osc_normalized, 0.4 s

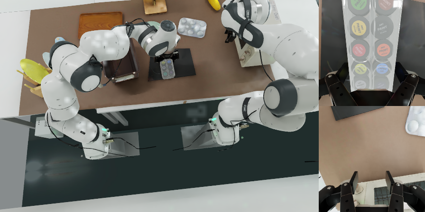R 410 -424 201, -1 0 -100, 98 -18 -1, 57. L 382 -85 34, 1 -1 -100, 6 -100 1, 87. Camera -209 7 1086, 28 -2 -96, -10 -99 -1

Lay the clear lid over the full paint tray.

[0.000, 0.000, 0.000, 0.000, 0.000, 0.000, -0.31, 0.036, 0.005, -0.014, -0.155, -0.006, -0.005, -1.00]
